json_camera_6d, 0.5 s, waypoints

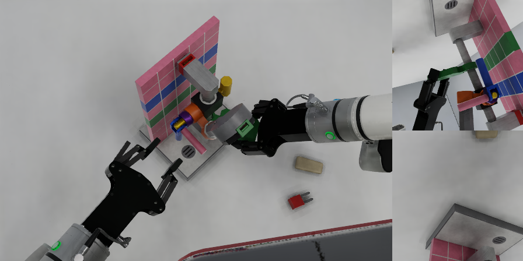R 81 -1 761, -65 7 76, -30 89 -34, 46. L -45 37 621, 57 -67 47, -73 -68 -9, 32. Camera 831, 0 -36 -93
{"right": {"position": [0.081, -0.001, 0.761], "rotation": [0.697, 0.447, 0.560, -0.300, 0.892, -0.339], "gripper": 0.046}, "left": {"position": [-0.045, 0.037, 0.621], "rotation": [-0.378, 0.286, 0.881, -0.726, -0.681, -0.091], "gripper": 0.032}}

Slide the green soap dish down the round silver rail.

{"right": {"position": [0.081, -0.004, 0.754], "rotation": [0.767, 0.420, 0.486, -0.290, 0.901, -0.322], "gripper": 0.000}, "left": {"position": [-0.045, 0.037, 0.620], "rotation": [-0.377, 0.286, 0.881, -0.726, -0.681, -0.090], "gripper": 0.033}}
